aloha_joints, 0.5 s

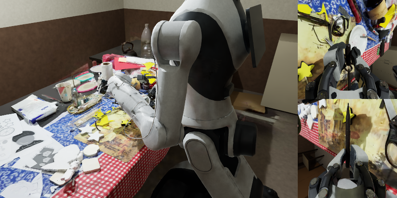R joints -87 -54 45 -129 -28 41 41, 250 11 99, 34 62 -71, 15 -78 -61, 9. L joints 86 -74 -68 -113 32 22 -55, 376 28 117, 42 -65 -63, -7 -72 69, 10. Camera -258 823 659, 46 -75 -48, -85 -52 0
[1.494, -1.300, -1.190, -1.966, 0.566, 0.376, -0.965, 0.09, -1.515, -0.940, 0.783, -2.257, -0.488, 0.709, 0.711, 0.07]

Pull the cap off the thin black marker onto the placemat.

[1.480, -1.304, -1.193, -1.956, 0.563, 0.376, -0.971, 0.00, -1.532, -0.946, 0.796, -2.259, -0.506, 0.698, 0.723, 0.00]
